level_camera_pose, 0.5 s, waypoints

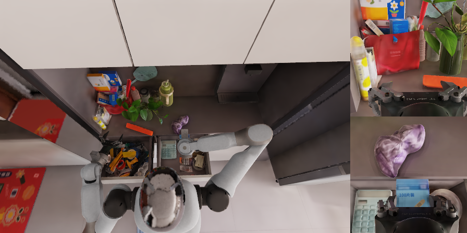R 66 1085 400, 4 89 46, 100 -5 2, 66. L -405 1025 431, 20 27 94, 98 -2 -20, 102. Camera 1327, 0 88 48, 100 0 0
R517771350504589546600495502066 L399756358520527594598498480102

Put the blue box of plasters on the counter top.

R541759367504589546600495501058
